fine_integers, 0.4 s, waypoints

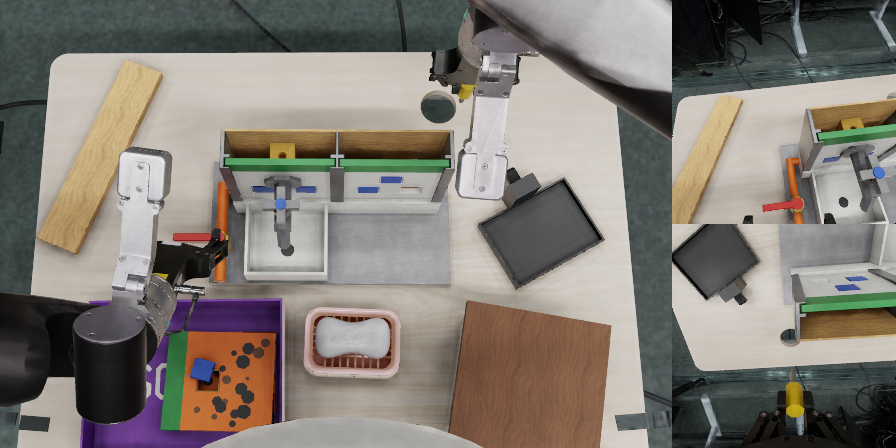R 511 -145 263, 13 -1 -99, 9 100 0, 16. L 362 170 190, 63 -7 -78, -12 -99 0, 68. Camera 145 -1 1092, 25 0 -97, -1 -100 0
51057,-14486,26297,1299,30122,-109,1567,36222,16957,18978,29236,-1756,10365,6839

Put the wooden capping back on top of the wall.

50951,-10284,26278,1135,30121,-108,0,38760,23165,18077,29219,-2750,9801,6908
